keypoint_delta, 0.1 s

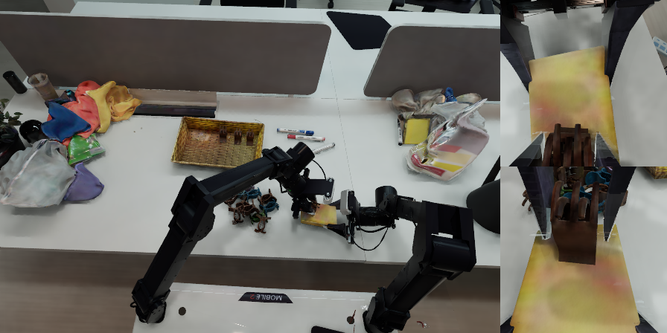R 244 847 386, -90 40 18, 21 3 98, 60. L 201 810 397, 58 79 -20, -31 -2 -95, 25. Camera 896, 1 83 56, 100 -1 0

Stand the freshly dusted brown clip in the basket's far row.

R500499500507496541490493464 L507503486497504508491504495
